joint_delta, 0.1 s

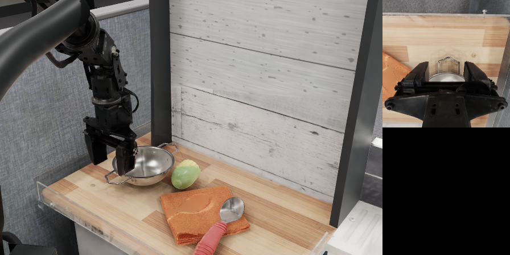R joints 30 9 27 1 52 27, 257 144 65, -1 -1 -100, -1 100 -1, 51. Camera -112 -297 403, 70 55 -45, 62 -78 0

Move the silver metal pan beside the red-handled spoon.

R500503501504488498499
